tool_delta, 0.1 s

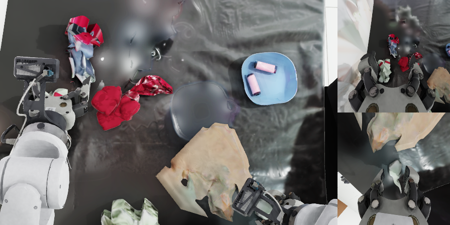R 210 1106 44, -31 93 19, 54 1 84, 53. L -197 910 279, 4 55 84, 100 0 -4, 83. Camera 1129, 0 97 23, 100 0 0

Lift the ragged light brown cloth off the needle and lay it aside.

R512499470496508506501 L500500500500500500501
